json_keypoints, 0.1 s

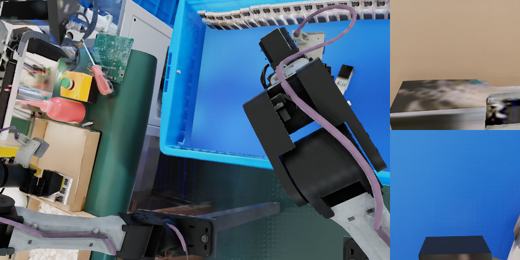R 358 -49 77, 26 2 -97, -5 -100 -4, 24. L 103 594 236, -1 -1 -100, -20 -98 1, 94. Camera 147 -192 882, 11 48 -87, 6 -88 -47
{"right": {"points": [326.7, -51.8, 193.3, 358.6, -27.3, 78.2, 356.5, -70.8, 76.5]}, "left": {"points": [104.3, 594.6, 356.1, 92.0, 538.0, 236.6, 114.3, 649.5, 235.6]}}

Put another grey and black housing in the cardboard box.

{"right": {"points": [313.4, -24.9, 229.9, 362.6, 11.0, 125.5, 359.2, -17.5, 118.3]}, "left": {"points": [112.1, 579.0, 396.5, 105.8, 519.1, 278.0, 111.7, 633.3, 275.1]}}
